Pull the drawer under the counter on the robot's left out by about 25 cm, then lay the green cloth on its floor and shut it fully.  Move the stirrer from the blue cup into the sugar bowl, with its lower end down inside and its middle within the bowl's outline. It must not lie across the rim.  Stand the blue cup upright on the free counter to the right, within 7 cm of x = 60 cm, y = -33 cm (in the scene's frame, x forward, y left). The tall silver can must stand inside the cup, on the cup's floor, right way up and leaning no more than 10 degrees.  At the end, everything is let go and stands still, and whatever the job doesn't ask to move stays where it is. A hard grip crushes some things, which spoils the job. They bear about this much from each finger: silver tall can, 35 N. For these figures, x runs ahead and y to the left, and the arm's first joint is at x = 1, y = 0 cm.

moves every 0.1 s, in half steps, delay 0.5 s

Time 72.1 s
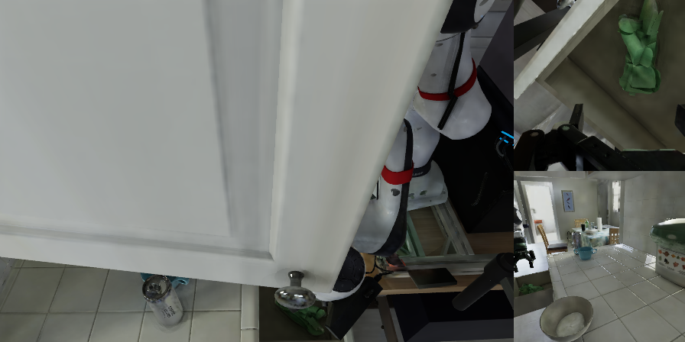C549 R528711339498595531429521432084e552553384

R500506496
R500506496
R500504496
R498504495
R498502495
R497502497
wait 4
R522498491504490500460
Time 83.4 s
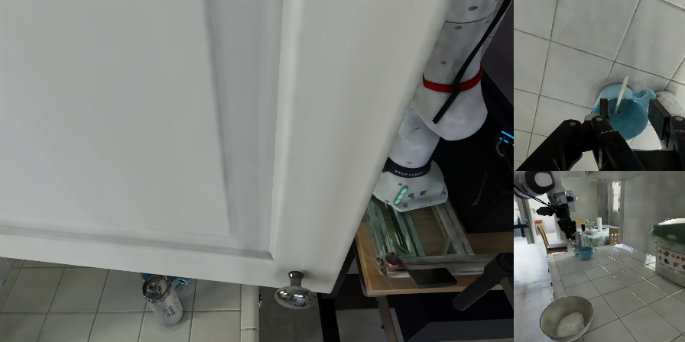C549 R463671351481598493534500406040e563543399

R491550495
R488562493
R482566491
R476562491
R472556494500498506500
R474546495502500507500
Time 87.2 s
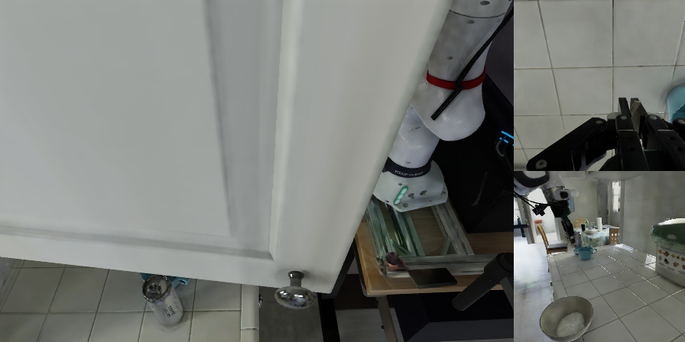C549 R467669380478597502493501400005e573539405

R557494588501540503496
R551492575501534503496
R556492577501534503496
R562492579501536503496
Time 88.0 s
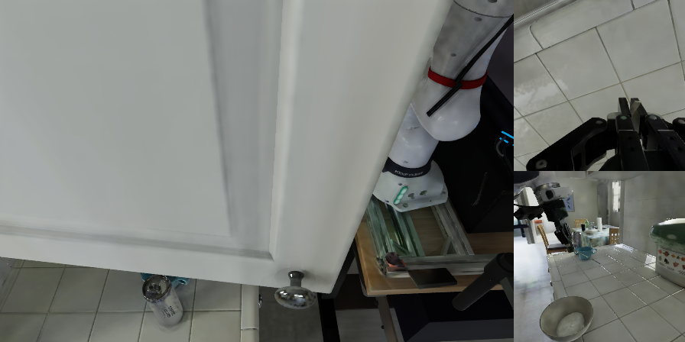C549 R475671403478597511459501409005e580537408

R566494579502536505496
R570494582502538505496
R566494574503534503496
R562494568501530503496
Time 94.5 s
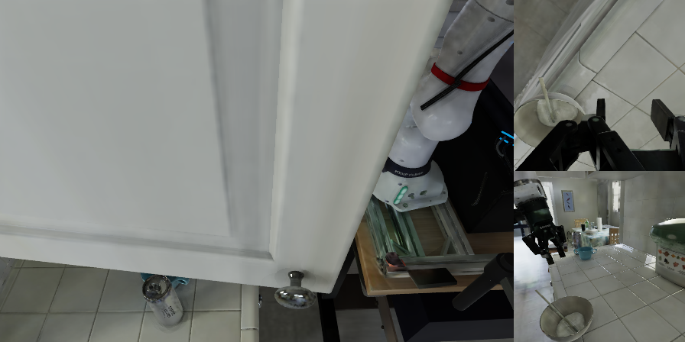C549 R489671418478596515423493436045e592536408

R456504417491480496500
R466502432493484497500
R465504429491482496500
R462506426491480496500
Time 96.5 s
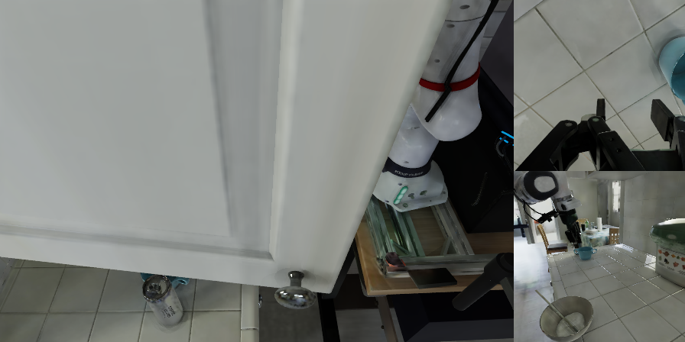C549 R457676369476597492450481416045e560544403

R492502469497492497500
R495500473497492497500
R496500471497492497500
R496500471497492497500
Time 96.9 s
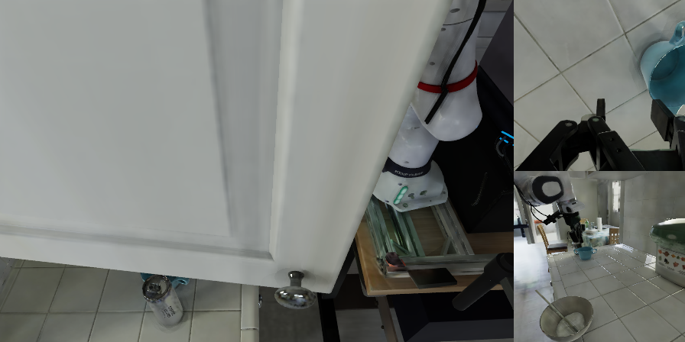C549 R453678362476597489454479414045e555547402

R498500471497492497500
R499500470497492497500
R503498475499492497500
R505498481499494497500
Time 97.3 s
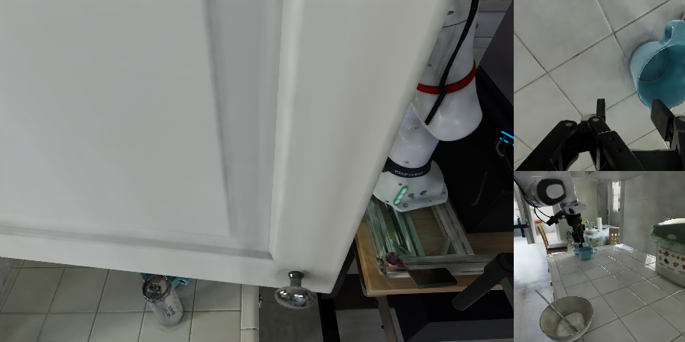C549 R450679359476596488455478413045e552549401

R508496484499494497500
R509496488499494497500
R509494488499494497500
R511494489
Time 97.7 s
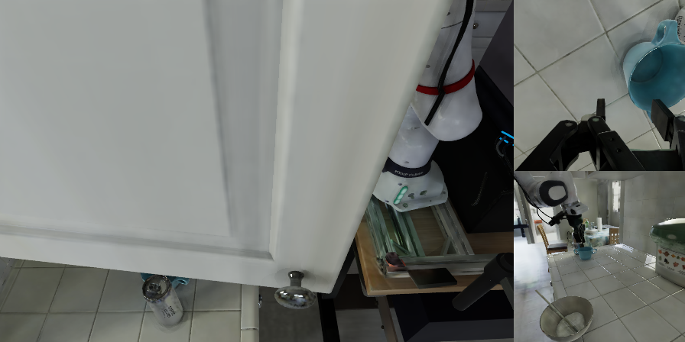C549 R448680357476596487457477413045e550550401

R510494491
R508496495
R506496500
R505496504
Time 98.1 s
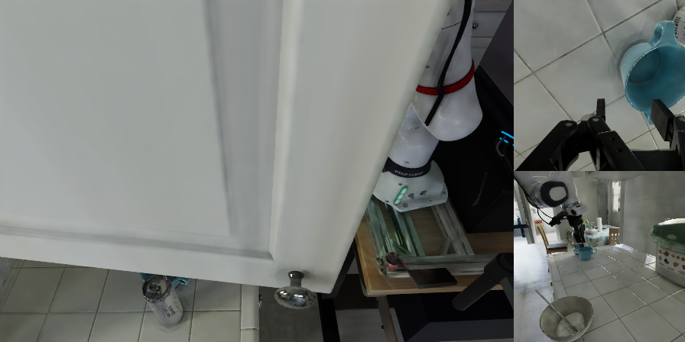C549 R448680356477596486458477412045e550550401

R503496508
R503496508
R504494506
R504494501
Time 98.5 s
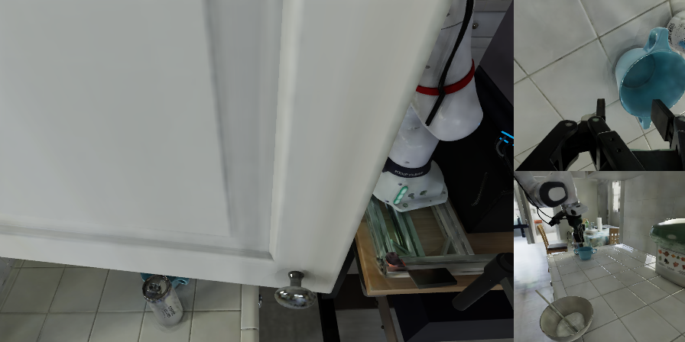C549 R449680354477596485459476412045e550550400

R504496501
hold
hold
hold
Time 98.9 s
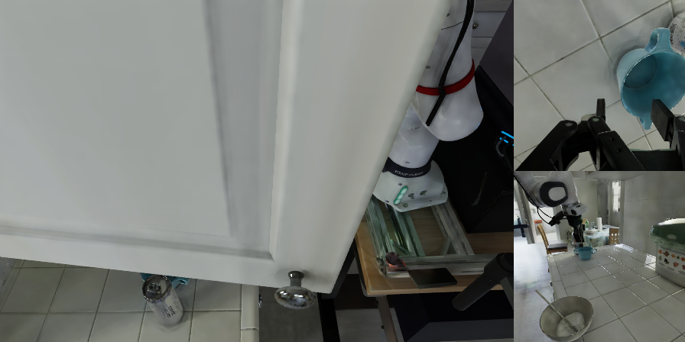C549 R449680355478596485459477412045e550550400

hold
hold
hold
hold
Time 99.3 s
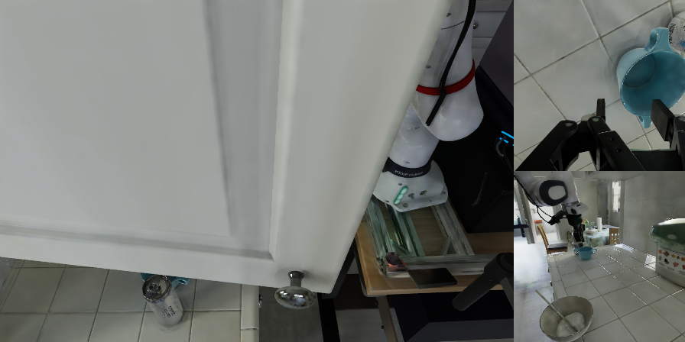C549 R449679355478596485459477412045e550550400

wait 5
R493528495
R486556491
R482572487
R472582483
R467580481
R460574481
R460564481
R460556483
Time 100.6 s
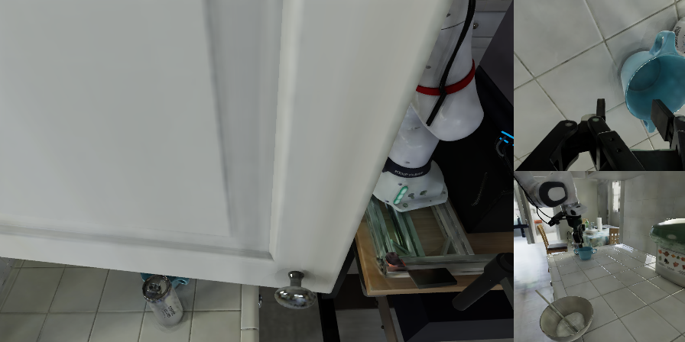C549 R450682355479597486459478411045e549551400

R463544484
R467534485
R469526486
R473520488
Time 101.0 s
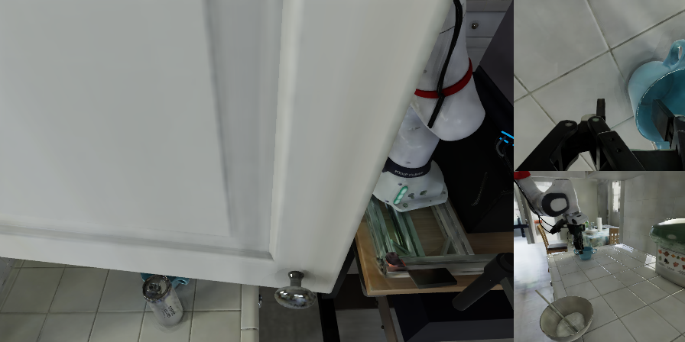C549 R450692354480597485459478412045e544555398

R474518490500502504460
R474516490500502504460
R476516491500502504460
R476518489500500504467
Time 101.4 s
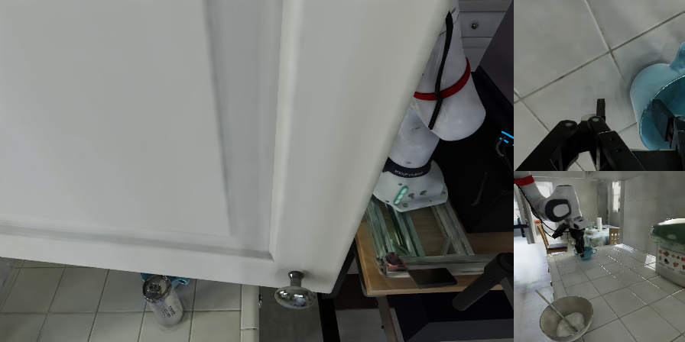C549 R448696353480597485459478411045e541558397

R480516490499500504476
R485514494499500502486
R493508497500500500494
R499504502
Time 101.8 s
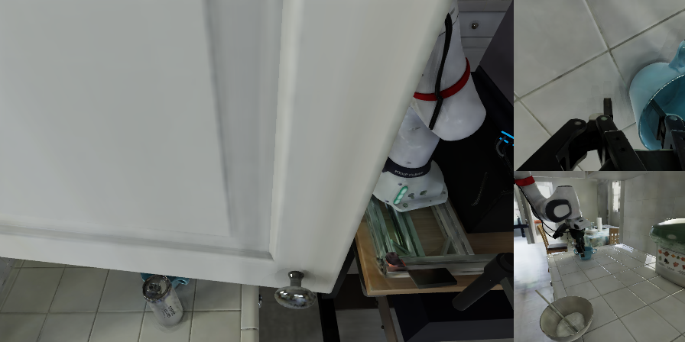C549 R447696353480597486459478412024e540559396

R501472503
R504442501
R506402502
R511368504
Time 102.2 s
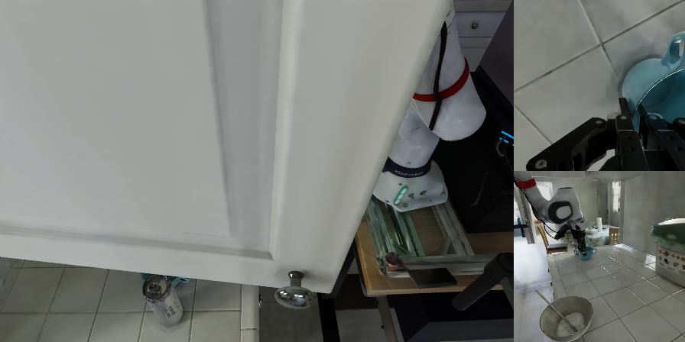C549 R445697352478596485459477412005e539560396

R519366505
R525380507
R531420508498502493496
R533456508498500493496
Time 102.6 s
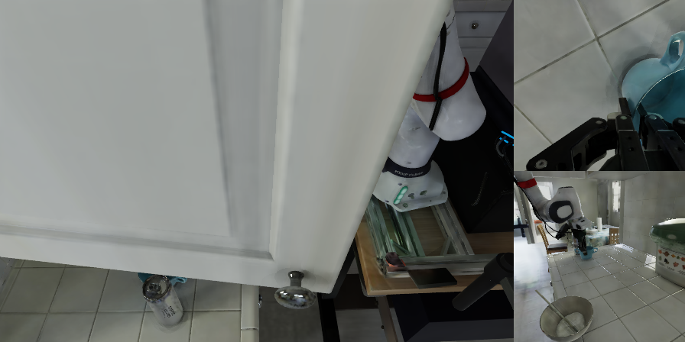C549 R443694351476596485459476412004e540559396

R533480508498500493496
R534490506498500493496
R534490506498500493496
R532488506498500493496
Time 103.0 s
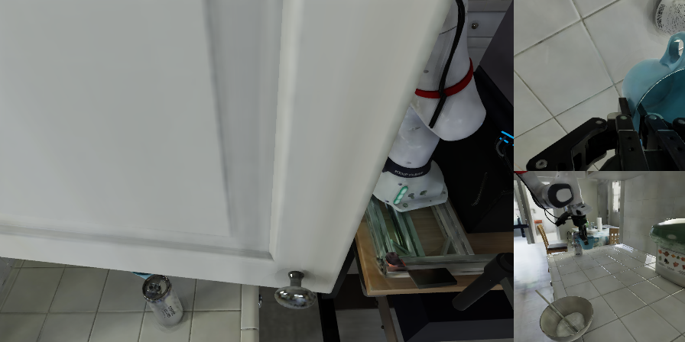C549 R441677351475596486460477411004e546553397

R528486506
R519484505
R513488505
R506494502
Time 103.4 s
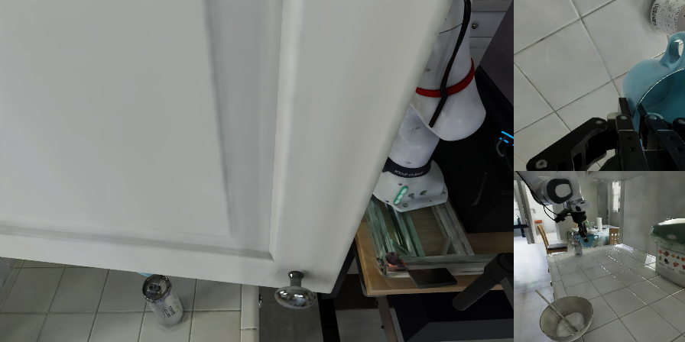C549 R441676351476596486459477412004e548552398

hold
R498504499
R496504499
R494504498
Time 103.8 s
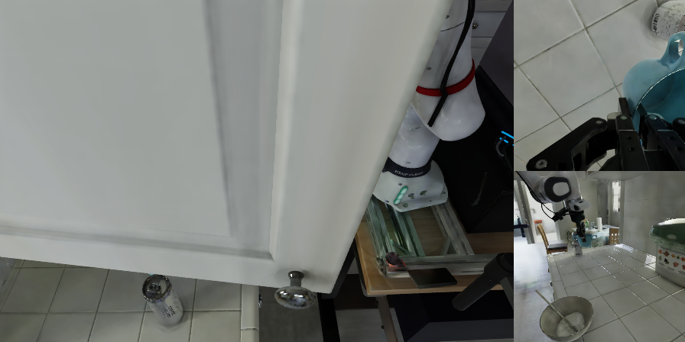C549 R445675352478597486458478412004e550551399

R494502498
R494502498
R494502498
R494502498
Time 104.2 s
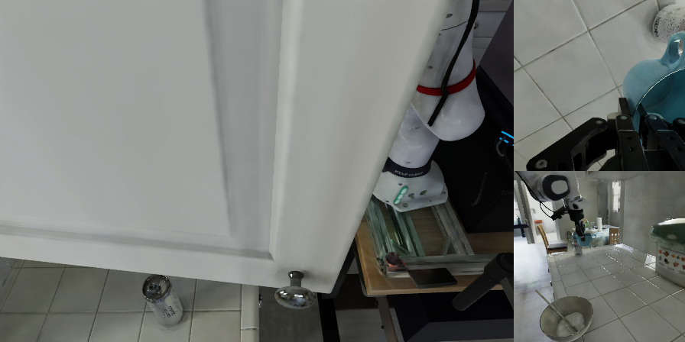C549 R446674352478597486459478412004e551550399

R494502498
R494502498
R494502498
R494502498
R494502498
R494502498
R494502498
R496502499
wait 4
R501502530500502500496
R503502561500504500496
R502504567
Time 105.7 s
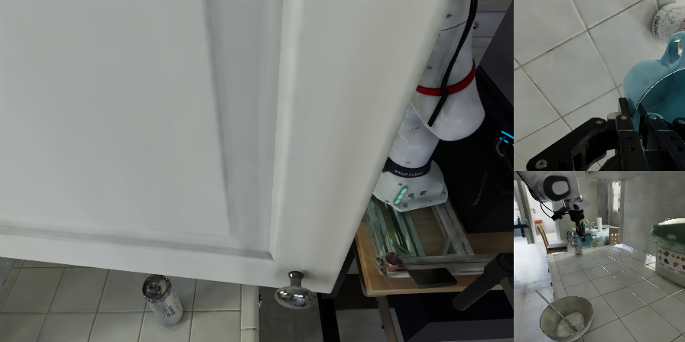C549 R445675352479597486459478412004e550550399

R509504583499506502496
R515502589
R520500595501506503496
R522496577
R524492578501506503496
R525490582500506504496
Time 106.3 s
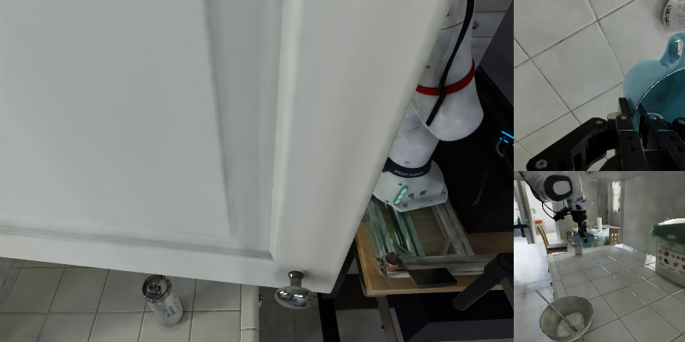C549 R443676360479597486457478413004e550550401

R525490593500506504496
R523490579502504505496
R524492584503504503496
R524492584501506503496
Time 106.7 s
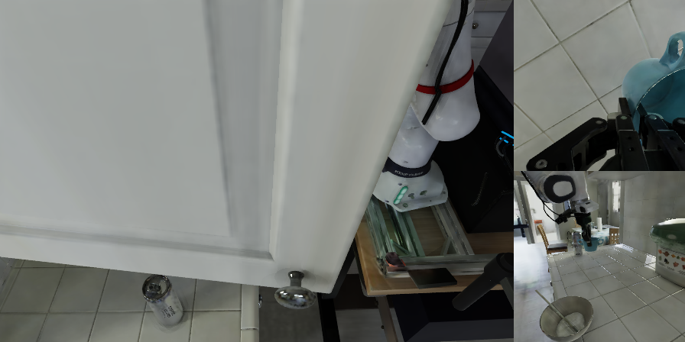C549 R443678371479597486454478414004e550550405

R525492593501506503496
R522492577501506503496
R523492581503506503496
R523492581503506503496
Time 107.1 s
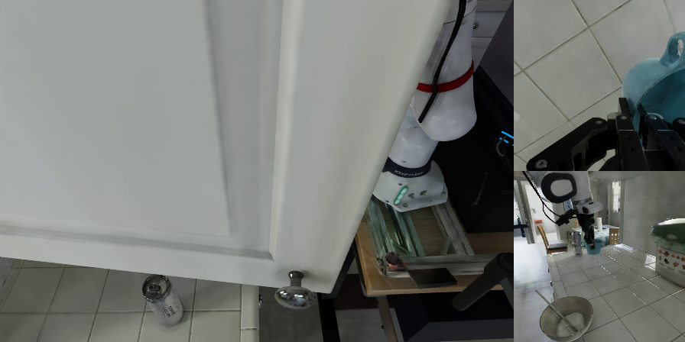C549 R444678385478597487452478415004e551549408

R524492590503506503496
R522492577502504505496
R523492579500506504496
R523492581501506503496
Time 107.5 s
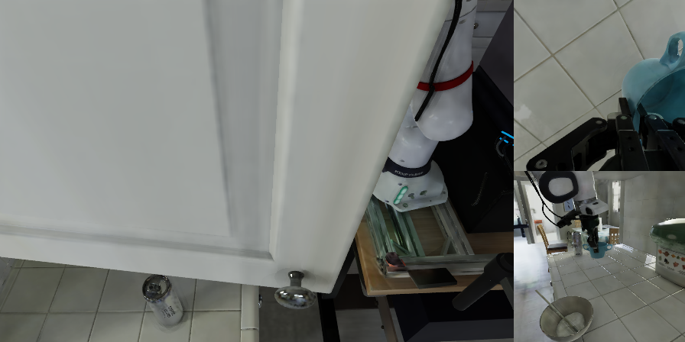C549 R444679397478597487449478417004e552548411

R524492590503506503496
R523492575503504503496
R522494577501506503496
R522496579502506501496
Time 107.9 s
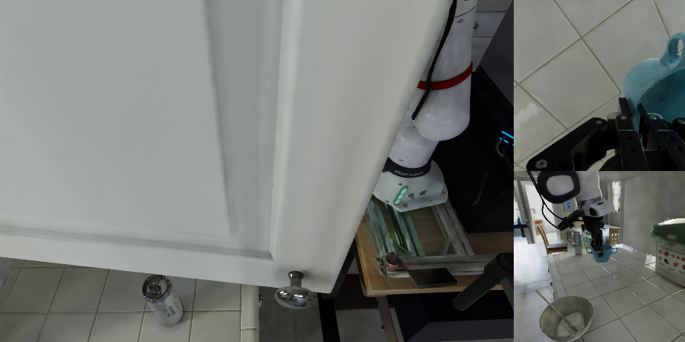C549 R445679408478597488447477418004e553548414

R522496589502506501496
R519498574
R518498575502504501496
R516500577500506500496
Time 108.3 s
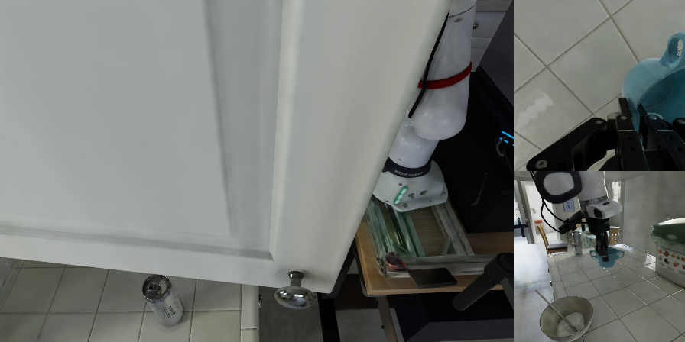C549 R445679420477597489445477420004e553548417

R513502584500506500496
R509502572
R506504575499504497496
R505506577499506497496
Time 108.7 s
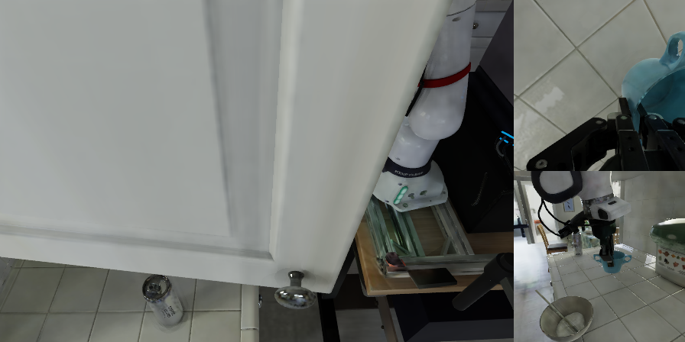C549 R447679434475596490442477422004e554548421

R504506585499506497496
R505506572
R504506574499504497496
R503506578497504497496
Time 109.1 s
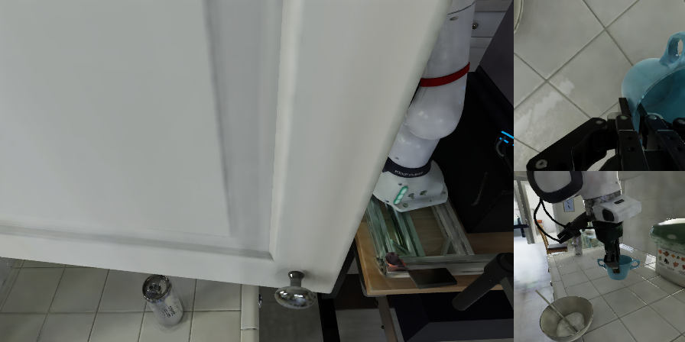C549 R448680446474596492440477423004e554548424

R503506587496506499496
R503506572
R503506576499504497496
R503506578499504497496
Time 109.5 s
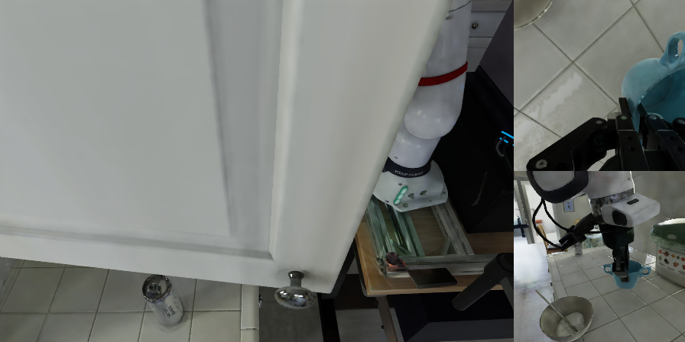C549 R449680459474596493437478425004e553550428

R502506586499506497496
R501506571
R501508575498504499496
R503510578498506499496
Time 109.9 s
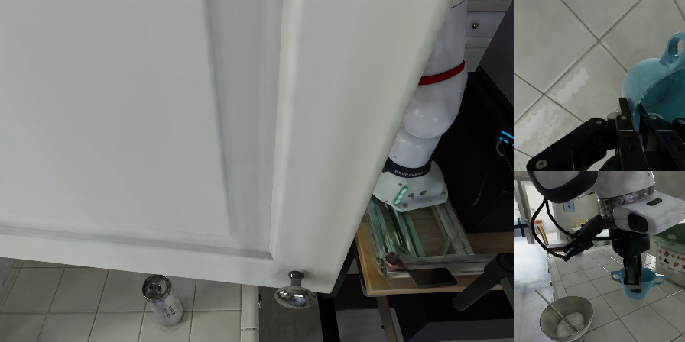C549 R450681471474596493435477427004e552552432

R502510580496506499496
R503536565
R501560548
R497566525
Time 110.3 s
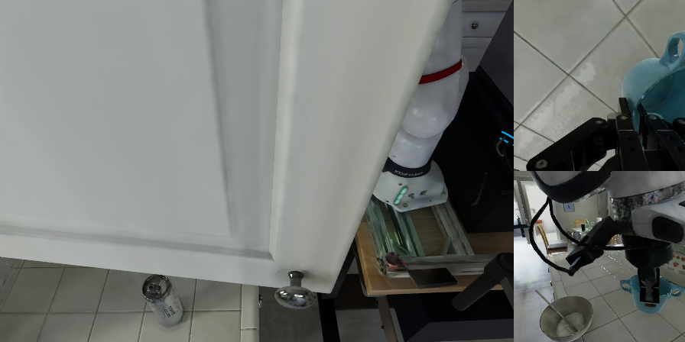C549 R450682483474596494433478429004e550554436

R496562511
R492548505
R490536505
R490526505
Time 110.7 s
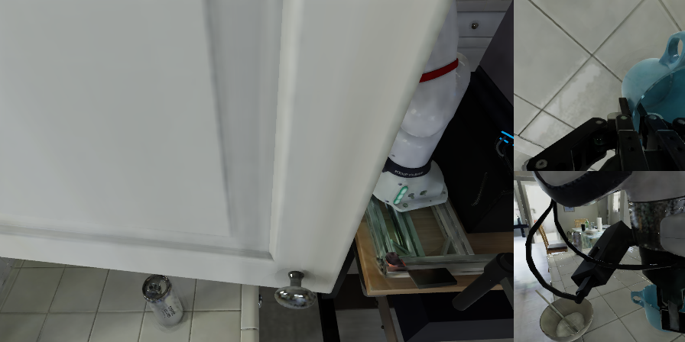C549 R451685494474596494431477431004e548558441

R492520505
R492514505
R493512506
R493508506
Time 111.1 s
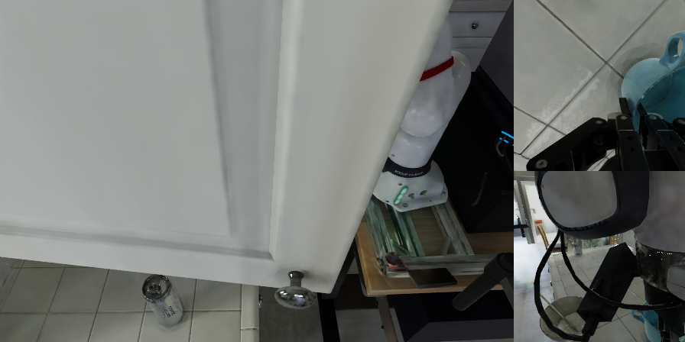C549 R451693494476597492431477431004e545562444

R494508504
R496508505
R496508505
R497508503504500501536
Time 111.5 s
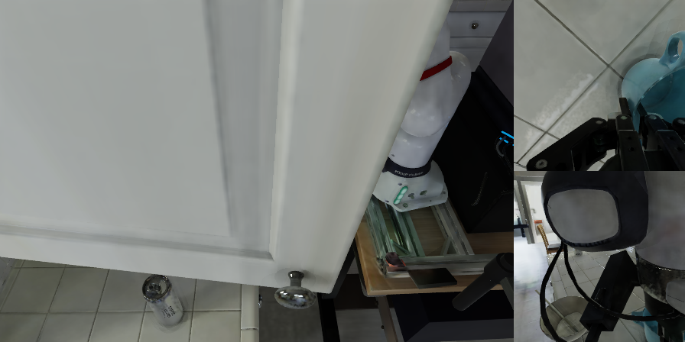C549 R451696494476597492431477431004e544564445

R497508503504500501536
R497508503504500501534
R499506504502500501525
R509470504502500501517
R518434505502500501508
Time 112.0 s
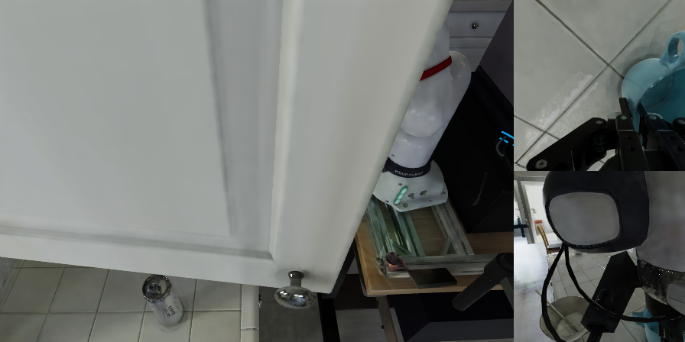C549 R451697494475597492431477431005e543565445

R532406472504500501540
R548388435506500502540
R561404401506500500540
R564426381506502500532
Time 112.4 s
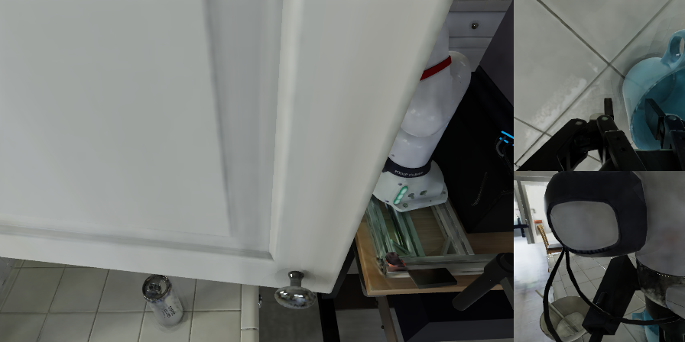C549 R450698495475597493431477431040e544564444

R563448378508504501524
R558466404506504500515
R557472411506504500507
R556470414508506501500
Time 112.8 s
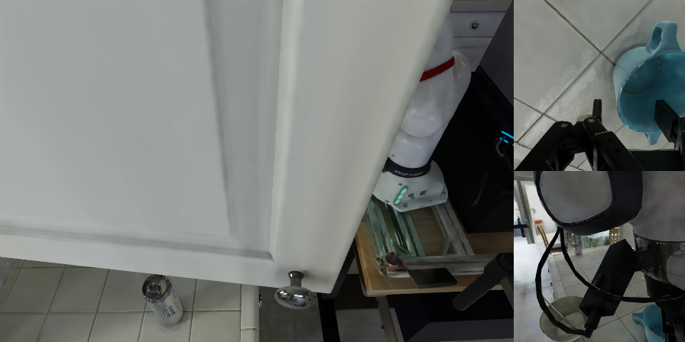C549 R450687492472596496433477430060e547559440

R554468407508506501500
R550470418508504501500
R549468416508504501500
R551466417508504501500
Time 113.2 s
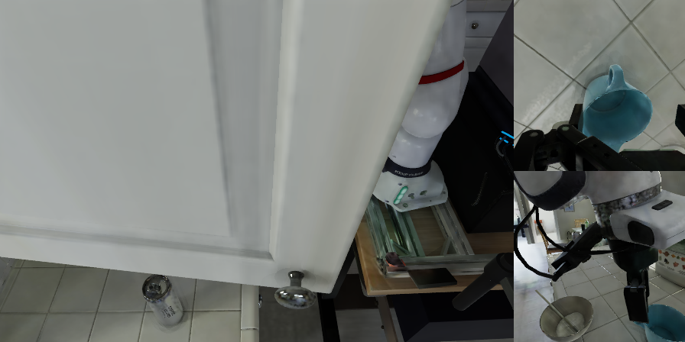C549 R454682477470595499433478429084e554551432

R551466410508504501500
R547470426506504500500
R547470421506504500500
R545470421508504501500
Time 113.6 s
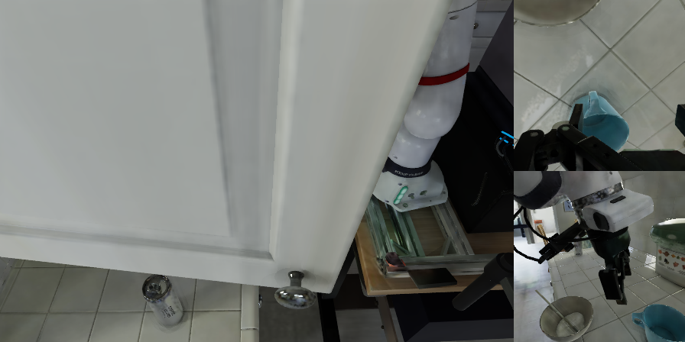C549 R457679465468595502433479428084e558547425

R546470413507504503500
R543474426506506502500
R542474422505506504500
R541474421507506505500
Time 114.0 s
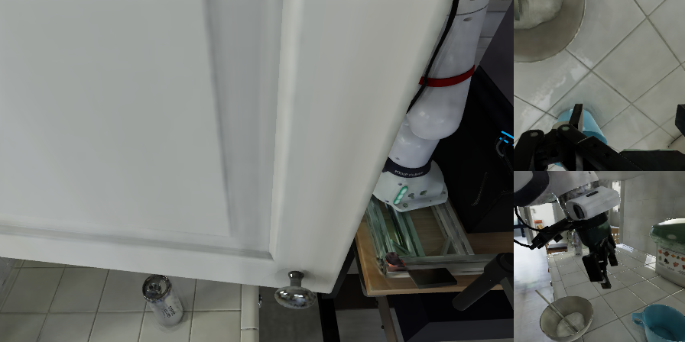C549 R459677453468594505434481428084e562543420

R540474412507506505500
R536478428505506504500
R535478425505506504500
R533476425507506505500
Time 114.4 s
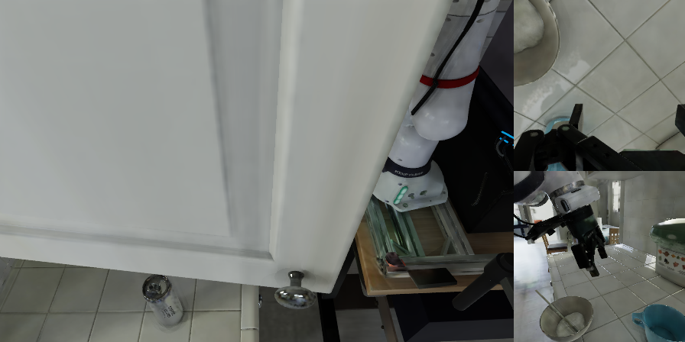C549 R461675442467594508434483427084e566541416

R532478416509506504500
R532480433510506502500
R532480433510506502500
R529478434512508502500
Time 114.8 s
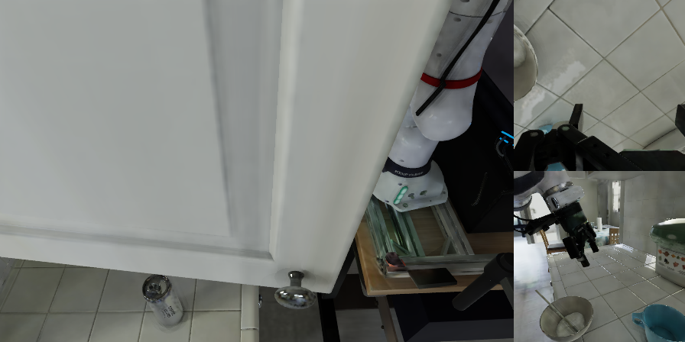C549 R463673429465593512434484426084e570540414

R526478426514508503500
R522478442512508502500
R517476442514506503500
R514474441514506503500
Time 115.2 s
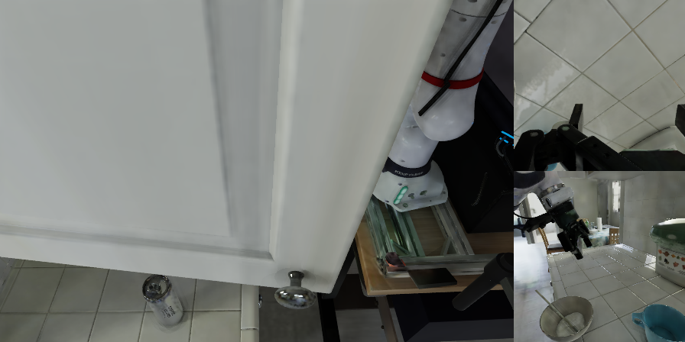C549 R464671416462591513435484426084e573539412

R510474433516508504500
R509476448513508505500
R508476445515506506500
R509476443515506506500
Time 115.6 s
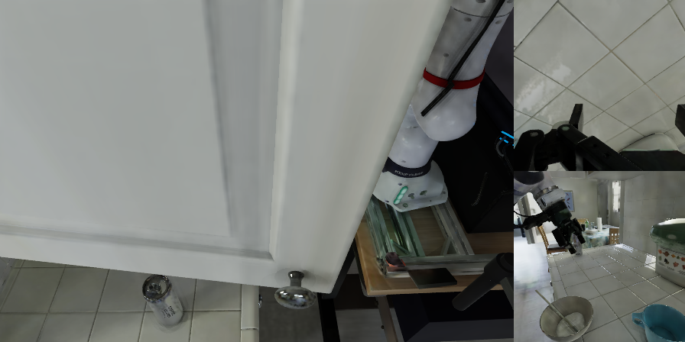C549 R466670403461591516435485425084e575538409

R508476434517506506500
R505478448514506508500
R504480444514506508500
R500482442514508508500
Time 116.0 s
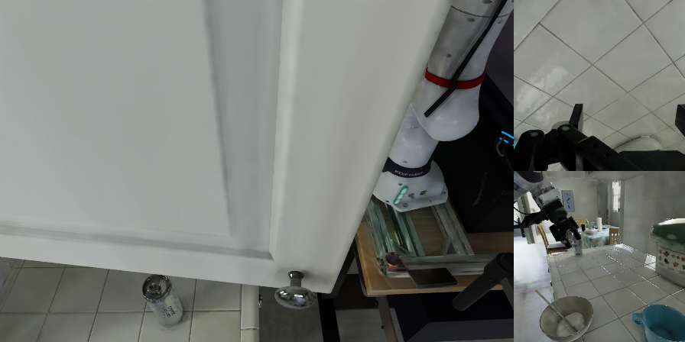C549 R466669391460590519435487425084e575538407

R500484434514508508500
R497488445512506507500
R497490441512506507500
R495490440515506506500
